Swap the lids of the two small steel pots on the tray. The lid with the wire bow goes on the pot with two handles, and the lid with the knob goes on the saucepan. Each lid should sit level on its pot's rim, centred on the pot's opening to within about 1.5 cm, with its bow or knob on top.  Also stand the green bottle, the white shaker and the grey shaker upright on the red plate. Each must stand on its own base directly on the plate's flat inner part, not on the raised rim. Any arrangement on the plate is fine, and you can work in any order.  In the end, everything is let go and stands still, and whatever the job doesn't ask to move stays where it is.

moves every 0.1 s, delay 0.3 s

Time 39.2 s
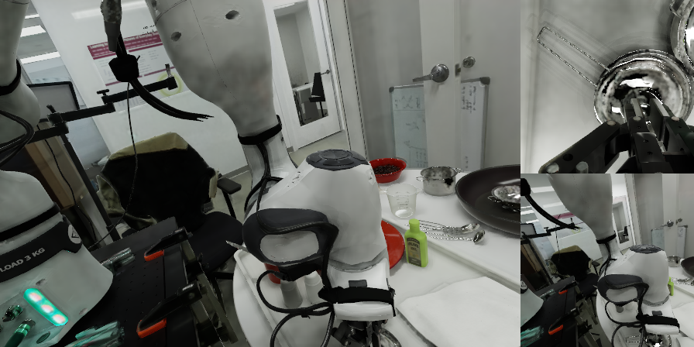C520 R516616325499600500584500554014e471451328

R499498499500500500540
R499497499500500500540
R499495500500500500537
R499485502500499500527
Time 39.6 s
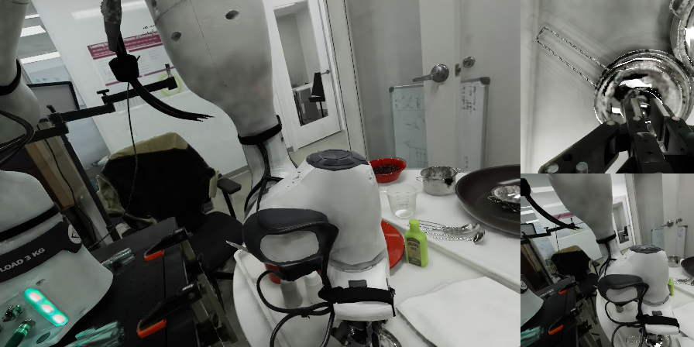C520 R516616325499600500584500554020e471451328

R498474504501498501517
R493469517503493504508
R486467528505489507500
R478470538507485510500
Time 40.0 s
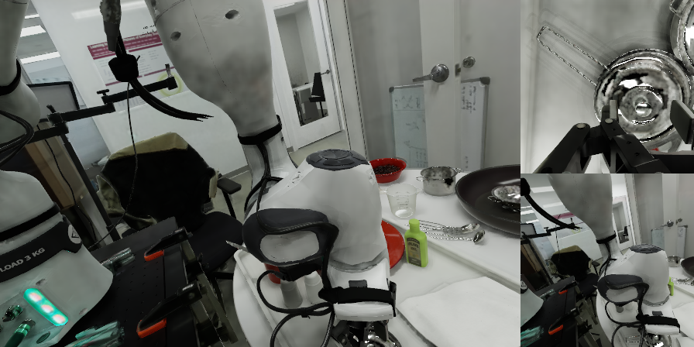C520 R516615325500600500584500555062e470449328

R475474542508483511500
R476479536507485510500
R475482535507484510500
R474484536507483510500
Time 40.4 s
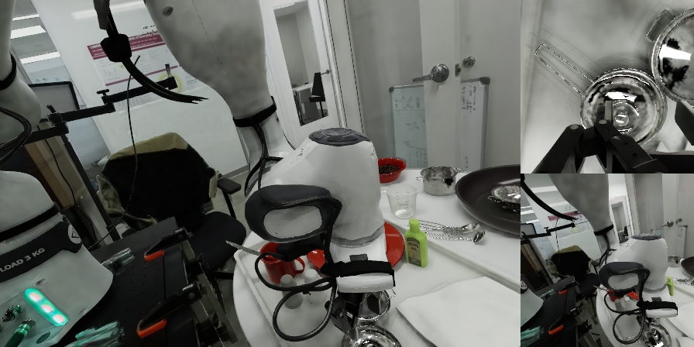C520 R515609335494600506578500563061e468445328

R476485532506484510500
R476486534507484510500
R478487533506484510500
R481489531506485509500
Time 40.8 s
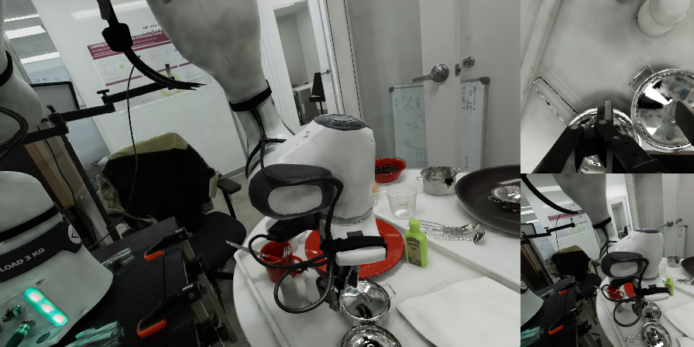C520 R511606346487598511569501572061e467443327

R486491521504488507500
R487494517504490506500
R487497514504491506500
R487499513504491506500
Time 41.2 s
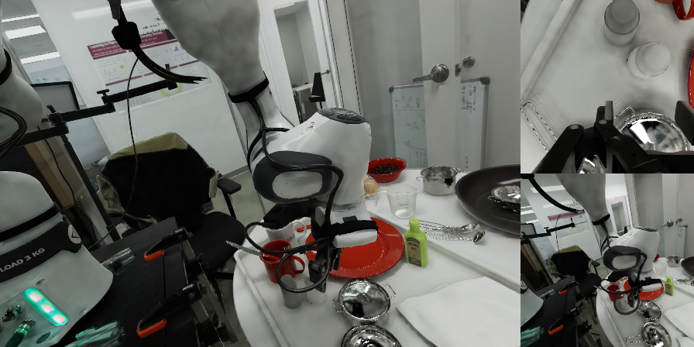C520 R506604358477596515558501581061e466442328

R488500513503492506500
R490501511503493506500
R490502510503493505500
R491502509503493505500
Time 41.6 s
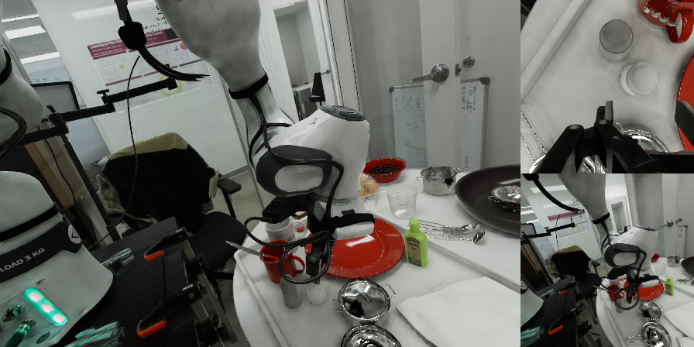C520 R504604362473595516553500585061e467442328

R491502509503493505500
R491502509502494505500
R492501507502495504500
R493500504501496504500
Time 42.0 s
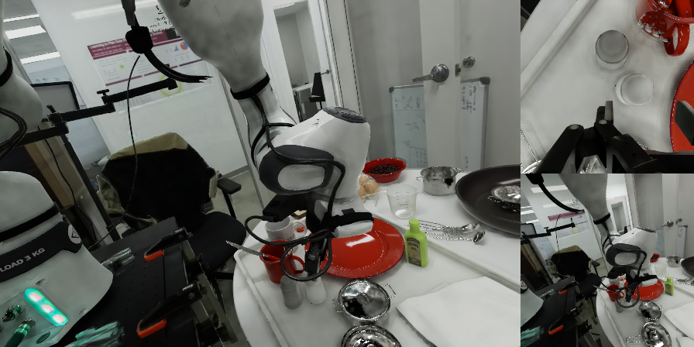C520 R502604365471594517550500587061e467443329

R494500502501496503500
R494499501501497503500
R494499501501497503500
R494499501501497503500
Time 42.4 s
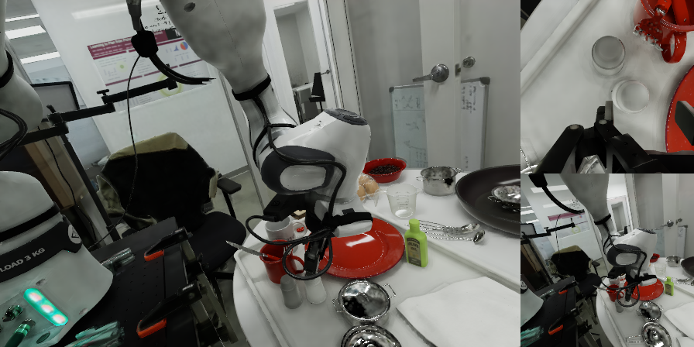C520 R502605366469594518548499588061e468444329

R495499501501497503500
R497500501
hold
hold
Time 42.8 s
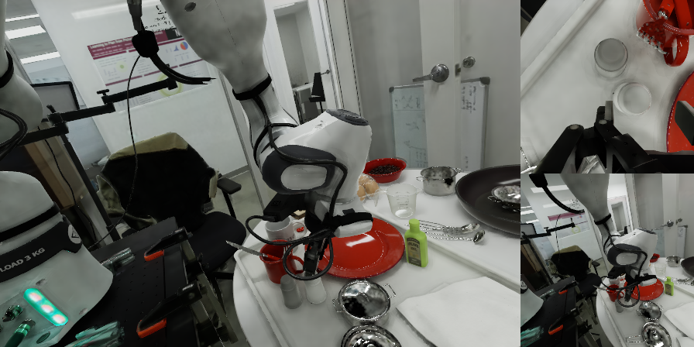C520 R501605366467593517546500589061e468444329

hold
hold
hold
hold
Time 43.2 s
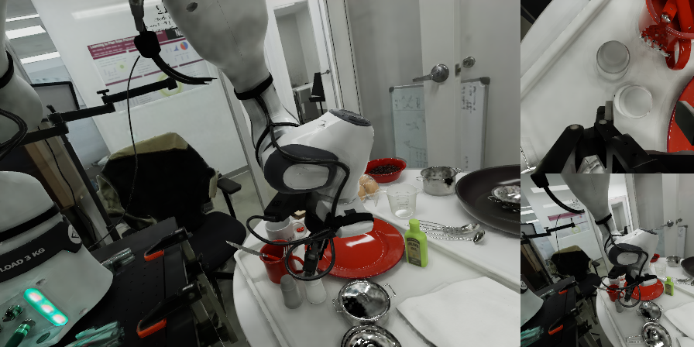C520 R500605366466592517545500589061e468445329

R499507500
R498514500
R498519499
R498520499
R499519499
R501517498
R502515498499501497500
R502514497498501497500
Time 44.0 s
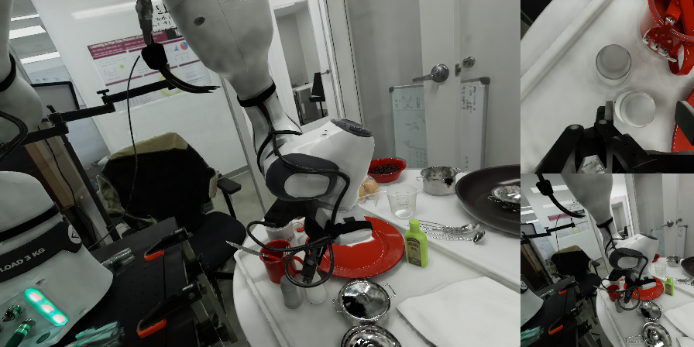C520 R498609367464591518545500589061e469448328

R502514497498500497500
R502513497498500497500
R503510497498500496500
R504508497498500496500
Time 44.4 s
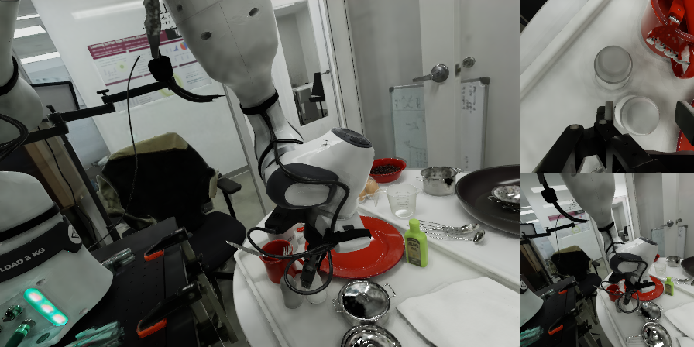C520 R498612368464591519546500589061e471451328

R504506496498500496500
R504504496498500497500
R504504495498500497500
R504504495498500497500
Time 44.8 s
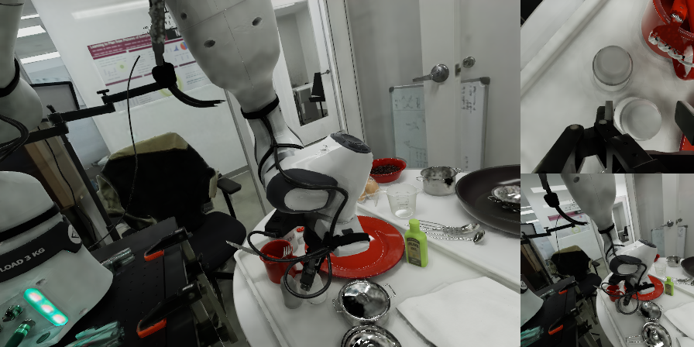C520 R497614368464591519546500589061e471452329

R502503496498500497500
R501502498
hold
R498500500
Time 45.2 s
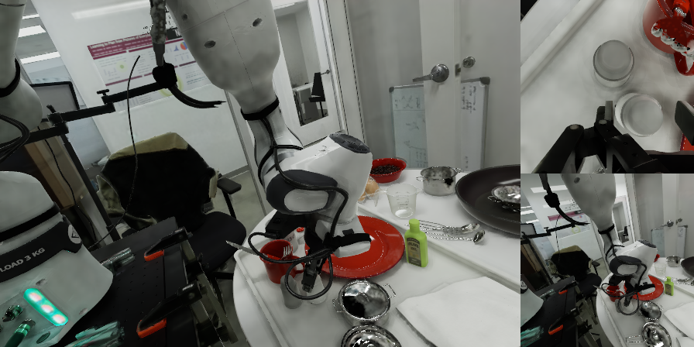C520 R498614367466592518546500589061e471452329

R497499500
R497499499
R498498499
R499498500
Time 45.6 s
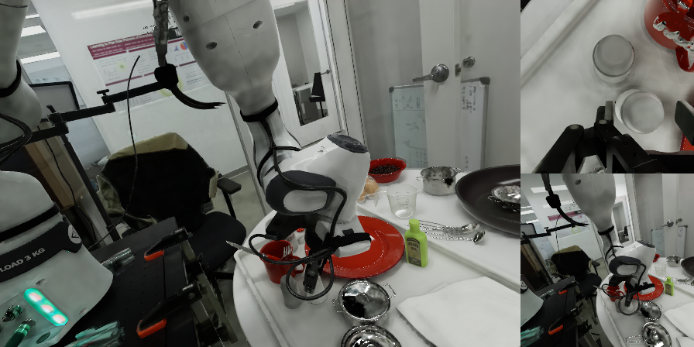C520 R499615367467593517545500589061e471452330

R500498500
R500498500
R500498500
R500498500500500501460
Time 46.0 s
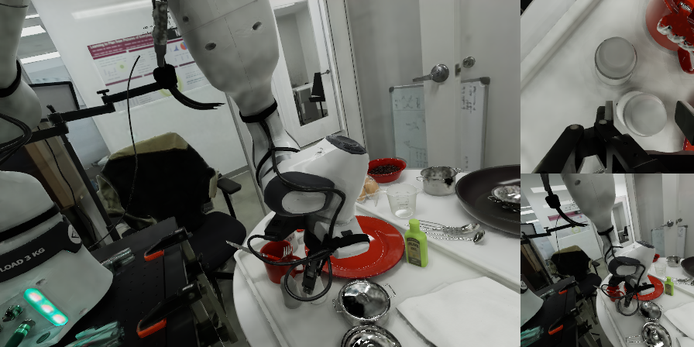C520 R498615367467593517545500589061e471452330

R500498500500500501460
R500498500500500501460
R500498500500500501460
R500498500500500501461
R500498500500500501461
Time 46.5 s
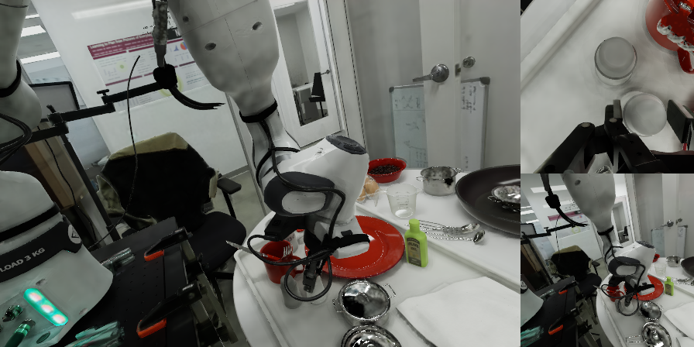C520 R498615367467593517546500589043e471452330

R500498500500500501461
hold
hold
hold
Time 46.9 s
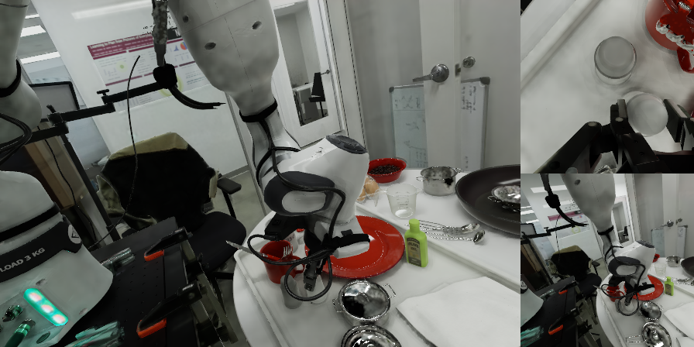C520 R498615367467593517546500589039e471452330

hold
R500490501
R500480501
R502471504
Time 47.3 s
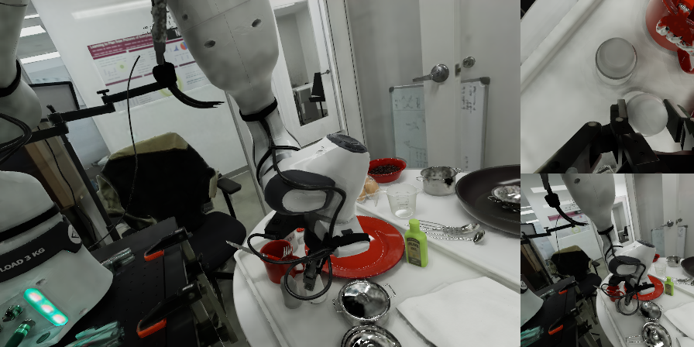C520 R498614367466593517546501589039e471451330

R502465506
R508470517
R513478527
R519489536
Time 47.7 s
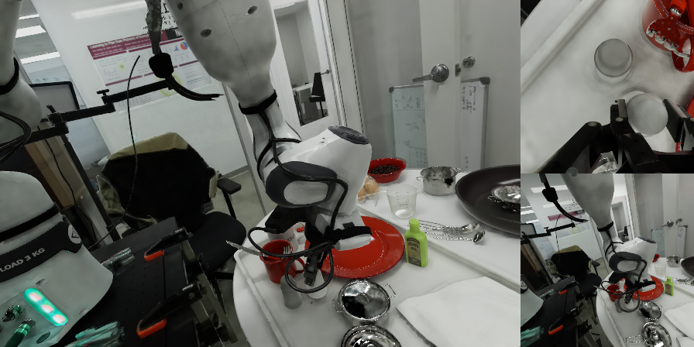C520 R500609367466592517546501589039e470448331

R523498542
R527503544
R529508546
R530513546
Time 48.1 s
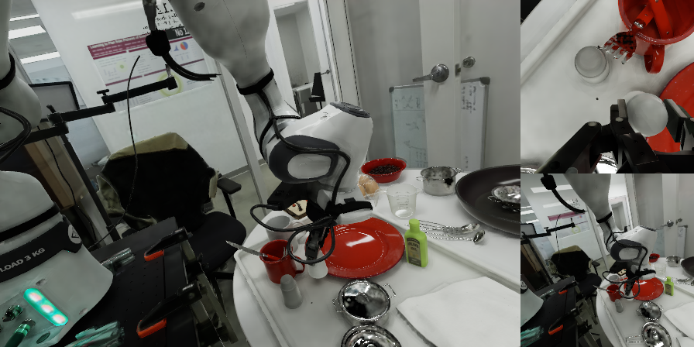C520 R504602375466592517546500589039e468445334

R531517545
R525517535
R525519535
R527520536
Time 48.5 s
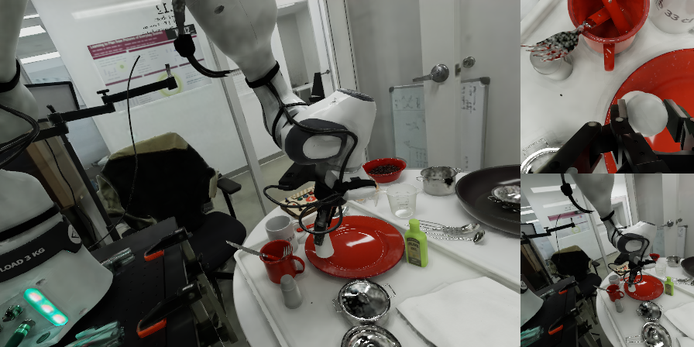C520 R511600386466593516545501589039e469447339

R528520538
R522519530
R519521528
R517522524
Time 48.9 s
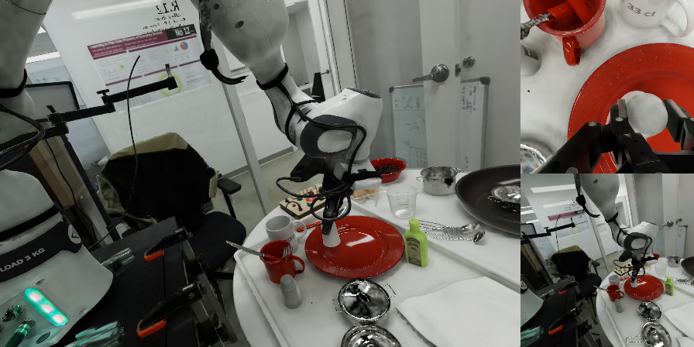C520 R519602397466593517545501589039e472454345

R517522521
R515521518
R511523513
R507524508
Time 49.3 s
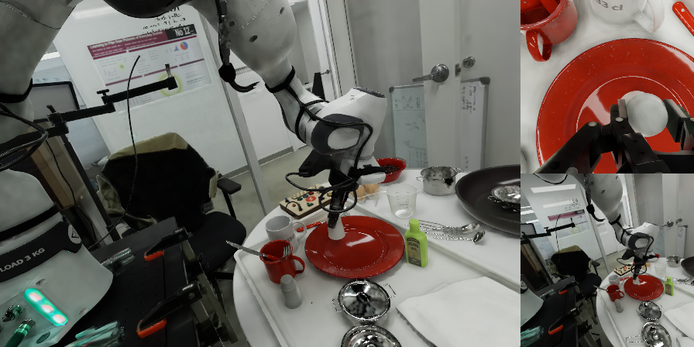C520 R523604403466592517545500589039e473459348

R505525505
R504524503
R503524502
R503523502
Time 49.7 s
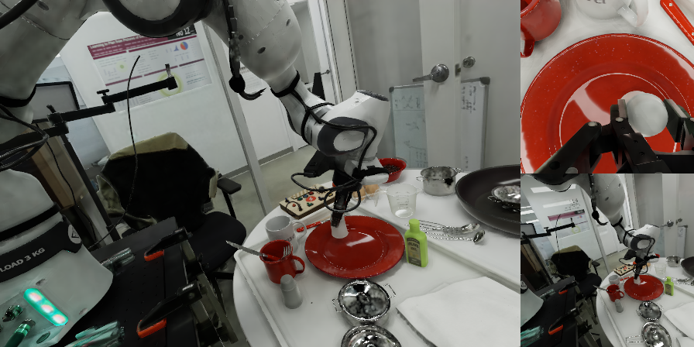C520 R525607407466592518546500589039e474464350

R503521502
R503519501
R503516500
R503514500
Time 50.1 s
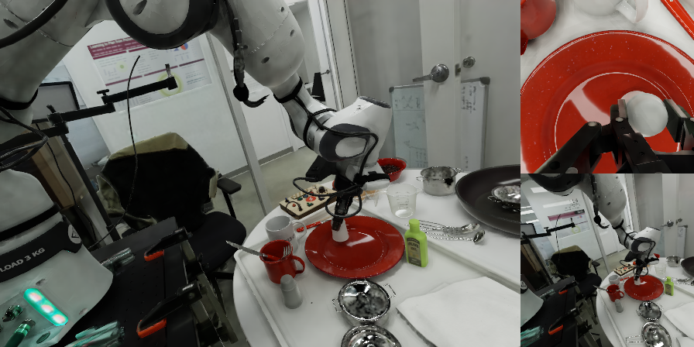C520 R525610407465592518546500589039e474467351

R503513500
R502513500
R501513499
R501512500
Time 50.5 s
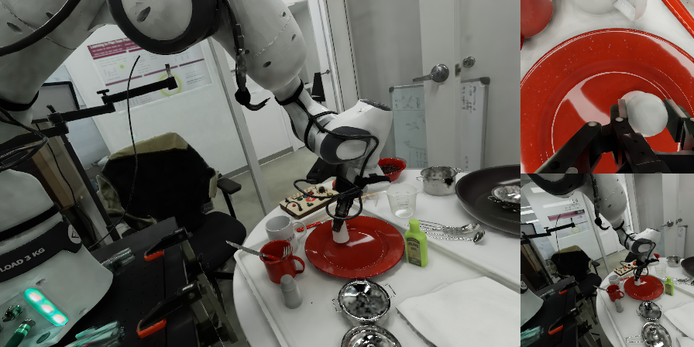C520 R526611408465592519546500589039e474469351

R501508500
R502504501
R502501500
hold
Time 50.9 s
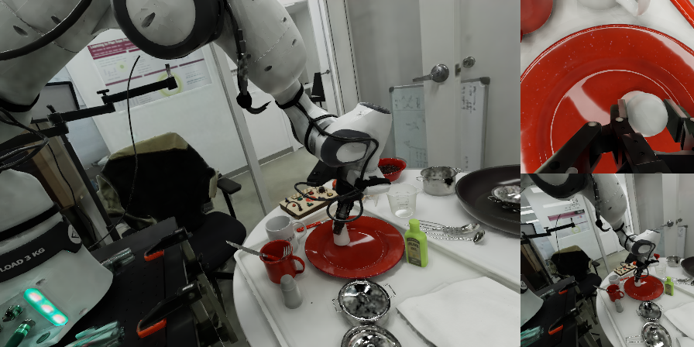C520 R526614407466592517546501589039e474470352

hold
hold
hold
R499499500501500499523
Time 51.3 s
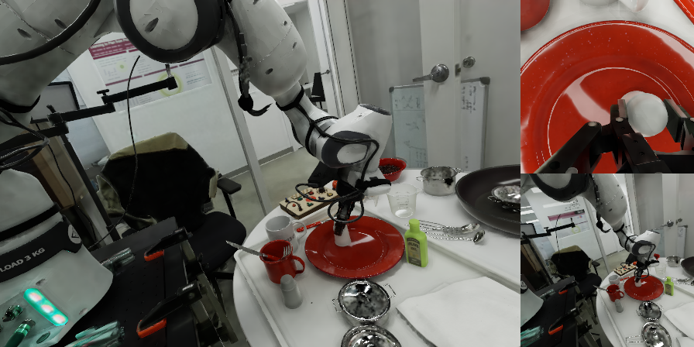C520 R526614407466593517546501589039e474471353

R500499500501500499523
R500497499501500499523
R501496499501500499516
R500483499501500499506
R500470499
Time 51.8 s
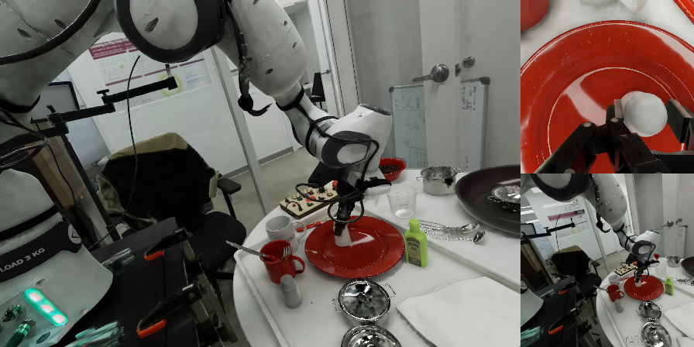C520 R526614407466593517546501589055e474471353

R499464492501502500500
R496462485501504501500
R490468470502508503500
R484474458503511504500
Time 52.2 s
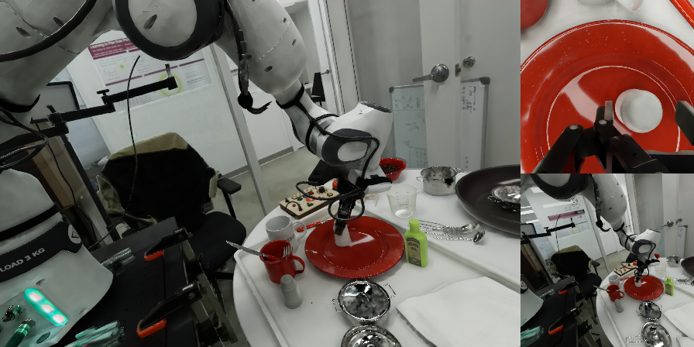C520 R528612408467593517546500589062e474469352

R483481464503509503500
R480484463503510502500
R476485465504511502500
R473485464504513502500
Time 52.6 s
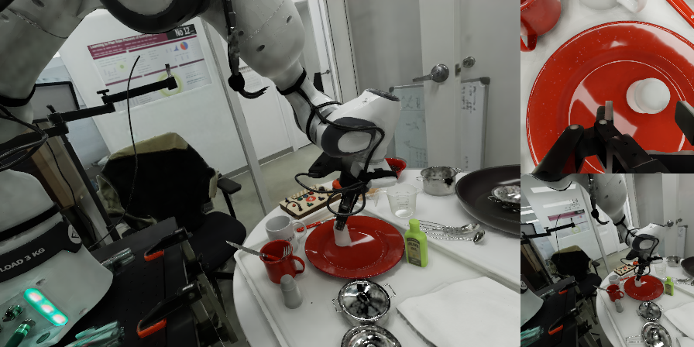C520 R528605398466592522555500584061e474462347

R469485462505513503500
R466484461505514502500
R464484462505514502500
R471484475503509501500
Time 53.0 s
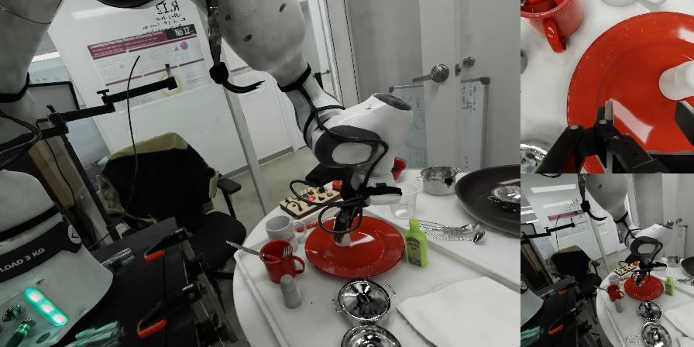C520 R523605387467590529565500576061e473456338

R468485479503509501500
R466485481503510501500
R461486478504512501500
R468487482503509501500
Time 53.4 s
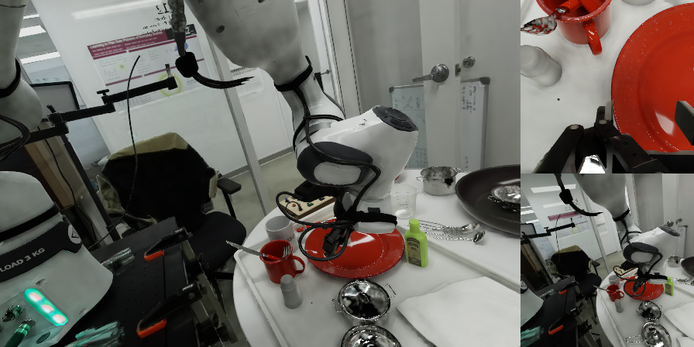C520 R515604375468588536575500567061e471452328

R466487481503510501500
R464488483503510501500
R461488484503511500500
R466488488503509500500
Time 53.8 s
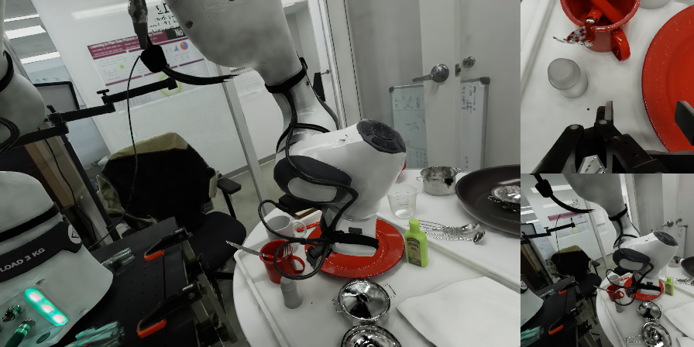C520 R506604369471586542582500557061e468448321

R469489491503508500500
R474490494502506500500
R478491497502506499500
R481492499502505499500
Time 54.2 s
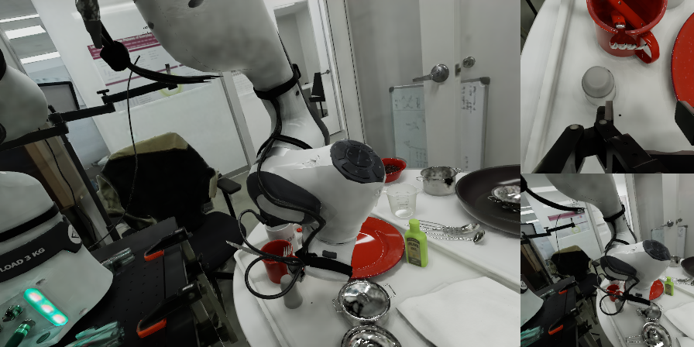C520 R497605364474584547588501548061e466446314

R485492500502504499500
R487492501501503499500
R489492501501503498500
R490492502501502498500
